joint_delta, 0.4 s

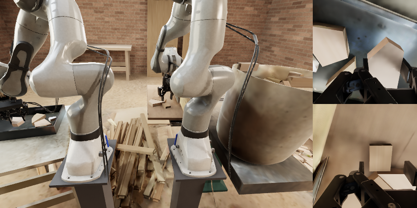R joints 18 8 -10 -149 3 157 -15, 434 -169 125, 0 0 -100, -37 93 0, 65. L joints 19 34 39 -129 -62 152 79, 259 703 76, 15 8 -99, -51 86 -1, 51. Camera -534 -7 599, 88 -8 -46, -7 -100 4

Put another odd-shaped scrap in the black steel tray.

R489561518505528561476502 L547560441533422524560460
